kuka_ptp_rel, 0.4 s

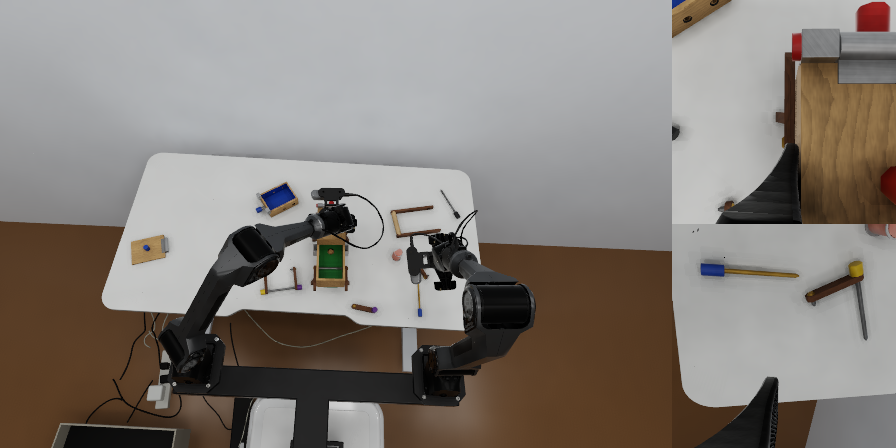R joints 4 88 -33 -24 25 -71, 272 -318 190, 23 -14 -96, 97 11 21, 96. L joints -49 133 -98 31 46 -70, 401 -13 150, 36 1 -93, 5 -100 1, 84. Camera -146 -27 1200, 47 0 -89, 5 -100 2

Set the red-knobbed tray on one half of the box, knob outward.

R: GRIP(97.2)
L: PTP_REL {A1 -0.16, A2 0.06, A3 0.15, A4 0.35, A5 -0.02, A6 -0.21}
L: GRIP(99.4)
